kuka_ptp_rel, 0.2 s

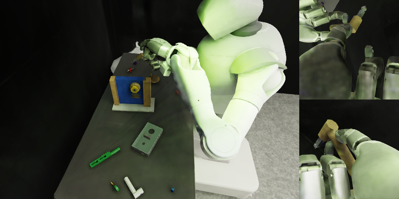R joints 10 -28 57 128 -15 -40 8, 436 -60 342, 60 56 57, -63 -11 77, 13, tips -47 -81 195, -45 -101 195, -29 -73 101, -9 -76 96, 11 -84 87. L joints 59 -51 41 134 -123 25 -28, 420 12 392, 63 -37 -68, 65 -24 72, 42, tips -48 71 197, -48 124 197, -23 80 98, -2 81 92, 15 86 84. Camera 364 727 826, 4 -70 -72, -100 -5 0

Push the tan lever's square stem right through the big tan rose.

R: PTP_REL {A1 1.30, A2 -0.47, A3 -1.29, A4 0.02, A5 -1.14, A6 -1.34, A7 -0.78}
R: GRIP(0.0)
L: PTP_REL {A1 1.00, A2 1.30, A3 -1.39, A4 0.16, A5 -2.31, A6 2.26, A7 -0.11}
L: GRIP(41.1)
